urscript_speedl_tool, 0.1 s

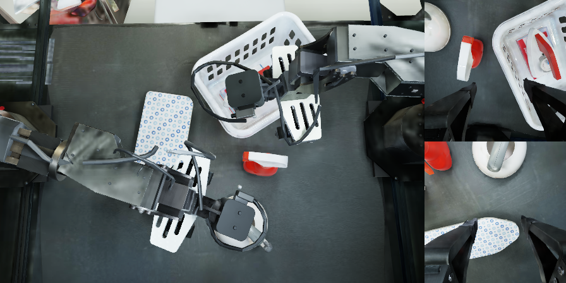R -35 584 3, 19 98 -8, -35 0 -94, 52. L 109 560 155, -20 98 -6, -18 3 98, 60. Camera 773, -1 98 19, 100 1 0

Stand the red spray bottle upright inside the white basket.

speedl(in_tool([-0.056, 0.072, 0.007, -0.03, 0.00, 0.12]), a=5) # right
rq_move(33) # right
speedl(in_tool([-0.007, -0.124, 0.027, -0.07, -0.01, 0.34]), a=5) # left
rq_move(0) # left
